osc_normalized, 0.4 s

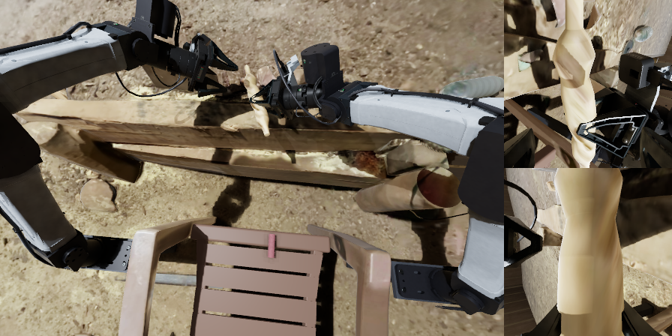R 417 31 112, 18 88 -44, 7 -45 -89, 32. L 451 112 159, 13 -84 -52, 20 -49 85, 70. Camera 60 1 564, 34 6 -94, 8 -100 -4

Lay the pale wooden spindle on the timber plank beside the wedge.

[0.005, 0.004, -0.003, -0.002, 0.000, 0.001, 0.59, 0.001, -0.004, 0.005, 0.000, 0.000, 0.000, -0.42]
